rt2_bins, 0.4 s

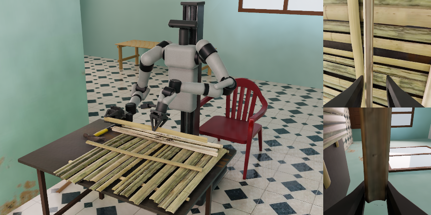R 499 -215 138, 100 -3 9, -9 -2 100, 26. L 503 83 142, 34 -14 -93, -94 2 -35, 29. Camera 1899 820 831, -84 -42 -34, -45 89 0

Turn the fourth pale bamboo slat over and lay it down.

0 128 128 128 128 128 128 202 128 128 128 128 128 128 172
